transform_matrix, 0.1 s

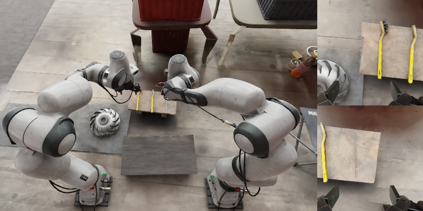R 454 -89 225, -1 0 -100, 0 -100 0, 89. L 475 191 229, 0 0 -100, 0 -100 0, 89. Camera -108 -17 1210, 46 2 -89, 2 -100 -1
right matrix: 1.000 -0.002 -0.006 0.454 -0.002 -1.000 0.001 -0.089 -0.006 -0.001 -1.000 0.225; gripper: 0.089
left matrix: 1.000 -0.004 -0.005 0.475 -0.004 -1.000 0.002 0.191 -0.005 -0.002 -1.000 0.229; gripper: 0.089

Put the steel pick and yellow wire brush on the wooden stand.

done
